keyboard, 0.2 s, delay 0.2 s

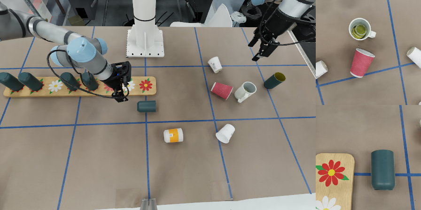R -123 646 359, 35 94 1, 5 -1 -100, 88. L 425 460 462, -11 99 -9, -15 -10 -98, 88. Camera 810, 4 91 41, 100 -5 0

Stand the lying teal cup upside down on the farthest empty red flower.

R> d2 f4 x1
